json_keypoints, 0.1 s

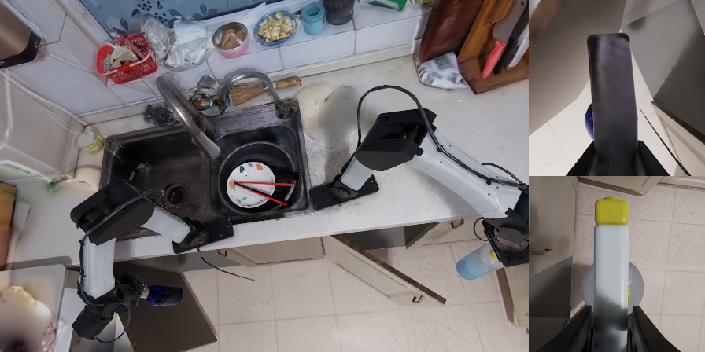R -278 -510 116, -12 -31 -94, -99 10 10, 25. L -113 462 26, 20 26 -94, 83 -56 2, 23. Camera -302 -101 928, 42 9 -90, -24 -95 -21
{"right": {"points": [-263.2, -472.5, 229.2, -256.0, -512.4, 114.1, -300.3, -508.0, 118.5]}, "left": {"points": [-137.6, 430.6, 139.2, -95.4, 450.1, 26.5, -131.1, 474.3, 25.5]}}

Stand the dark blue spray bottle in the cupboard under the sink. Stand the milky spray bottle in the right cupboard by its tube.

{"right": {"points": [-269.1, -474.1, 191.2, -267.8, -514.9, 77.9, -287.7, -513.3, 78.8]}, "left": {"points": [-138.9, 423.6, 98.4, -94.9, 445.4, -11.6, -110.1, 458.3, -13.3]}}
